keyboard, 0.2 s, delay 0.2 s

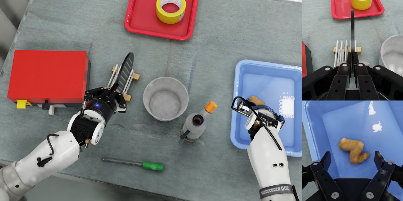R 355 990 298, 26 82 52, 89 0 -45, 80. L -109 891 327, 27 58 77, 94 1 -34, 6. Camera 1052, 0 95 31, 100 0 0

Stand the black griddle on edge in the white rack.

R> x1 L> f5 x6
